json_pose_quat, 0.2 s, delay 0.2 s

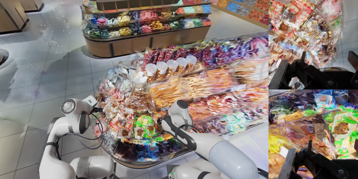R 335 -180 280, 7 12 -99, -14 98 10, 88. L 344 367 443, 45 -1 -89, -3 100 -3, 88. Camera -94 57 1214, 65 2 -76, 4 -100 0
{"right": {"position": [0.335, -0.180, 0.280], "rotation": [0.040, -0.067, 0.995, 0.055], "gripper": 0.088}, "left": {"position": [0.344, 0.367, 0.443], "rotation": [0.232, -0.015, 0.972, -0.009], "gripper": 0.088}}

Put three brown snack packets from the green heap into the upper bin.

{"right": {"position": [0.340, -0.117, 0.229], "rotation": [-0.015, -0.081, 0.994, 0.074]}}
